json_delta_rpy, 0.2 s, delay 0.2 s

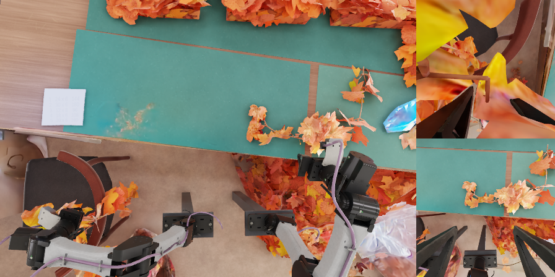R 275 -222 304, 46 -1 -89, -3 -100 -1, 90. L 69 568 133, 16 2 -99, 93 -34 14, 43. Camera 295 197 1098, 5 -10 -99, 0 -100 10

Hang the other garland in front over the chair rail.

{"left": {"position": {"x": -0.1, "y": 0.3, "z": -0.6}, "rotation": {"roll": -0.1, "pitch": -0.2, "yaw": 0.3}, "grip": 0.42}}
